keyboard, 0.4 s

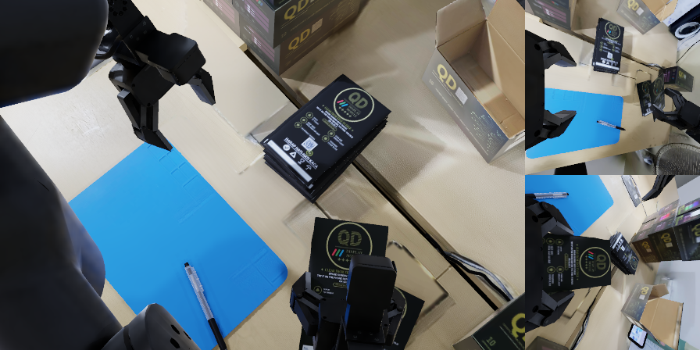R 106 884 188, 5 69 72, 99 5 -12, 94. L -101 850 397, 42 84 -34, -63 1 -77, 79. Camera 1001, 0 93 35, 100 0 0

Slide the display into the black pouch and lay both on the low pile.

R> d5 f3 s6 k2 e2 x14
